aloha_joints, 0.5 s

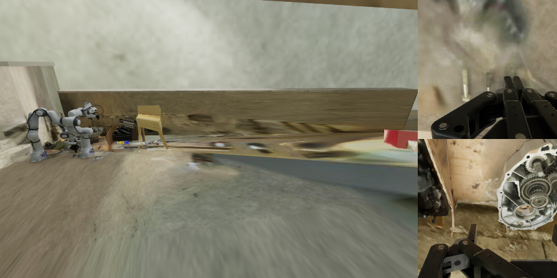R joints -3 -63 -8 -160 -4 127 -8, 352 -363 418, 51 -1 -86, 1 100 -1, 88. L joints -61 16 -14 -151 8 165 -82, 95 -105 15, -3 0 -100, 1 100 0, 5. Camera -2819 -1555 1229, 92 -17 -36, -19 -98 0
[-1.060, 0.271, -0.237, -2.628, 0.140, 2.872, -1.434, 0.06, -0.050, -1.108, -0.143, -2.787, -0.065, 2.217, -0.138, 1.00]

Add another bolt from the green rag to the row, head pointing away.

[-1.096, 0.262, -0.202, -2.625, 0.200, 2.867, -1.503, 0.00, -0.050, -1.108, -0.143, -2.787, -0.065, 2.217, -0.138, 1.00]
